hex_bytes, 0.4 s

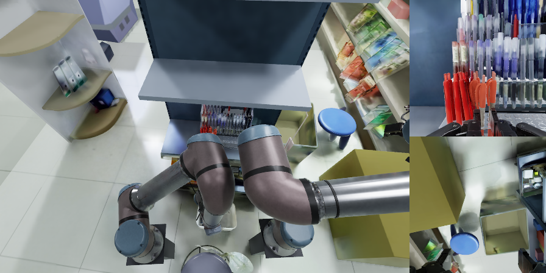R 668 566 374, 19 88 44, -93 1 38, 87. L 23 903 573, 2 15 99, 100 4 -3, 16. Camera 998, -2 82 57, 100 2 0

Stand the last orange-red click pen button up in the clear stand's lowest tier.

80080080080080080000580C8217EB7F47F67FFD32
